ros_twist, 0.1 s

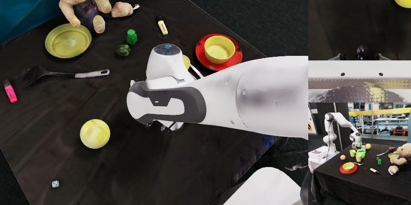R 477 50 42, -14 28 -95, 98 20 -8, 68. Camera 244 245 761, 35 -30 -89, -64 -77 1

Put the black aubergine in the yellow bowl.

twist: {linear: {x: -0.001, y: 0.002, z: -0.006}, angular: {x: 0.00, y: 0.00, z: 0.00}}
gripper: {position: 0.068}
